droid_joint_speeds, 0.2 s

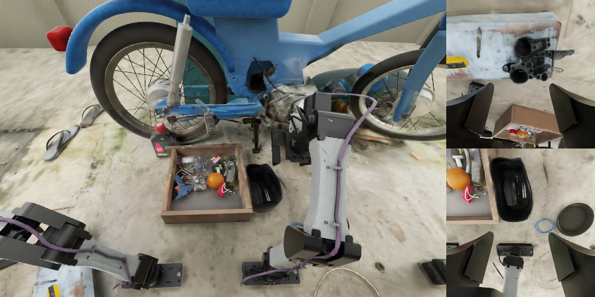R joints -11 86 113 -90 -6 -9, 269 -246 327, 46 2 -89, -1 -100 -3, 87. L joints 79 112 106 -82 -5 -37, 70 547 166, -8 5 -100, 89 45 -5, 87. Camera -91 -12 820, 64 -4 -76, -2 -100 3

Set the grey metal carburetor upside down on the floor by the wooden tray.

[0.00, 0.00, 0.00, 0.00, 0.00, 0.00, 0.00, 0.01, 0.03, -0.09, 0.08, 0.02, 0.01, 0.00]
